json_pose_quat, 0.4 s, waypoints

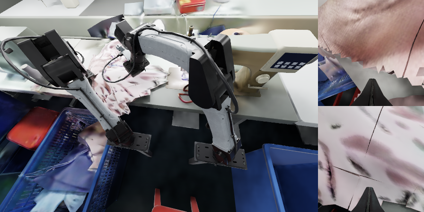R 307 224 146, 26 39 -88, 81 -58 -2, 0. L 258 529 43, -11 12 -99, 86 -48 -16, 0. Camera -87 2 556, 46 15 -87, 17 -98 -7
{"right": {"position": [0.307, 0.224, 0.146], "rotation": [0.118, -0.863, -0.443, -0.211], "gripper": 0.000}, "left": {"position": [0.258, 0.529, 0.043], "rotation": [0.081, -0.860, -0.503, 0.019], "gripper": 0.000}}

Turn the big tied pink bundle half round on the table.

{"right": {"position": [0.295, 0.218, 0.118], "rotation": [0.094, -0.868, -0.454, -0.176]}, "left": {"position": [0.258, 0.529, 0.041], "rotation": [0.084, -0.859, -0.504, 0.025]}}
